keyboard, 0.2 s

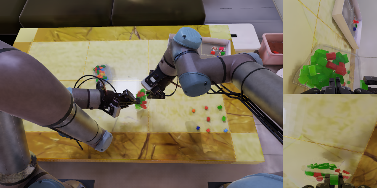R 6 703 389, -38 92 -8, 22 0 -98, 15. L -48 751 384, 84 50 19, 49 -87 11, 4. Camera 857, -4 87 49, 100 4 0

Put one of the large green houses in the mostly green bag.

R> d1 r1 z15 L> x4
